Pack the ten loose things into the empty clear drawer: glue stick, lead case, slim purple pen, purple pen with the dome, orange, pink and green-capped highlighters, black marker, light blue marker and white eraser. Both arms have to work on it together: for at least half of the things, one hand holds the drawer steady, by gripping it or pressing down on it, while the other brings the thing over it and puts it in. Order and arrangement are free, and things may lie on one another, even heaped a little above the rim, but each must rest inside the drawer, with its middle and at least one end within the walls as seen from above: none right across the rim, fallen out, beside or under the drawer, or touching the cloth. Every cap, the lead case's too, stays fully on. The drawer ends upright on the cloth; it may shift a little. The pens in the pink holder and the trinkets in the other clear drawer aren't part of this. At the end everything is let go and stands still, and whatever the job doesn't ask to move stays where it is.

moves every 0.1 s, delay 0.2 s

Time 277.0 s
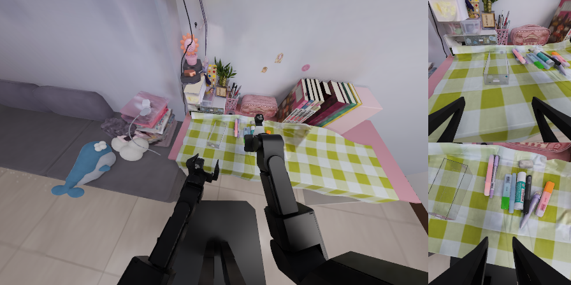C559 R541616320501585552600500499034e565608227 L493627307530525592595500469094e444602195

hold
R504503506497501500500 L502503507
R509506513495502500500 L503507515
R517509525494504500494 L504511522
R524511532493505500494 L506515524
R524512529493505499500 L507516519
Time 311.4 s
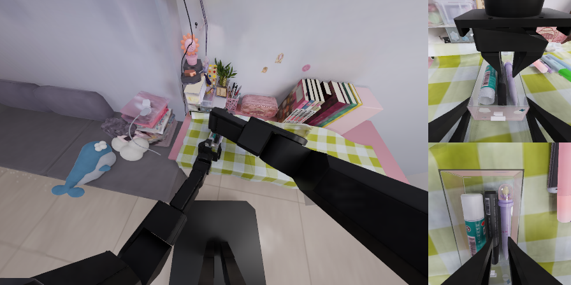C559 R508641348504599509594499467021e555573296 L500640335530525592595500469071e445607229

R501497502
R501498502
R501498501
R500498501
R500498501
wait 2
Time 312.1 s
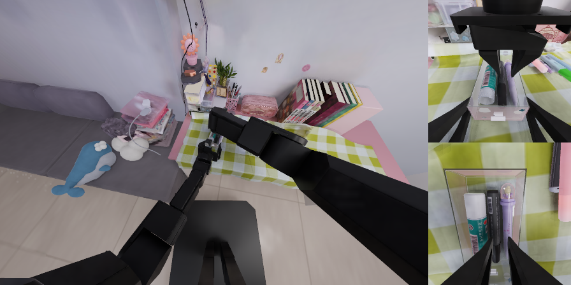C559 R508640348504599510594500467021e555573296 L500640335530525592595500469071e445607229

R500492500
R499484499
R509478505501496499500
R524474515502493498500
R540480527504492496500
R541489528504492497500
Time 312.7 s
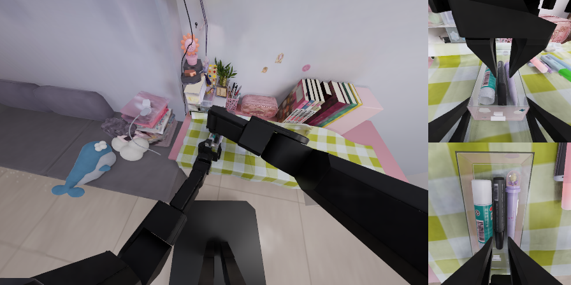C559 R508635346501600507596501471021e559571298 L500640335530525592595500469071e445607229

R535497520501493497500
R535498519500493497500
R537495523501493497500
R540496523502495496500
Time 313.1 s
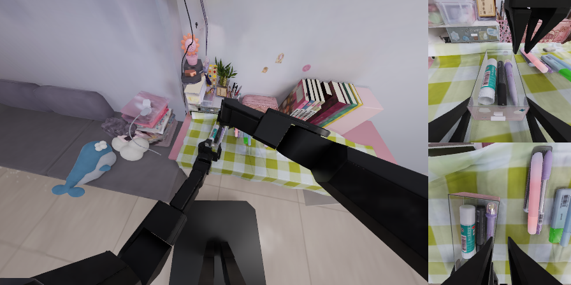C559 R519632355500600510599501484021e569566300 L500640335530525592595500469071e445607229

R539499519501499496500
R531500514500501497500
R524499513
R517502510
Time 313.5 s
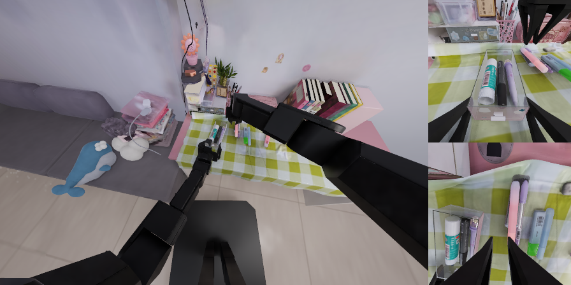C559 R529632360501599510599500489021e574563301 L500640335530525592595500469071e445607229

R512506506
R508508502499502499500
R505510500
R504510500
